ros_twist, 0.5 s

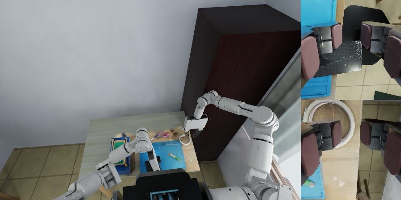R 548 -337 64, 1 0 -100, -5 -100 0, 40. L 288 -35 50, -22 -22 -95, -97 -7 24, 41. Camera -77 33 1257, 67 -4 -74, -10 -99 -3

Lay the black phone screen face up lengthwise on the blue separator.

right_twist: {linear: {x: 0.000, y: 0.000, z: 0.000}, angular: {x: 0.00, y: 0.00, z: 0.00}}
right_gripper: {position: 0.041}
left_twist: {linear: {x: -0.017, y: 0.046, z: 0.050}, angular: {x: 0.04, y: -0.01, z: 0.20}}
left_gripper: {position: 0.102}
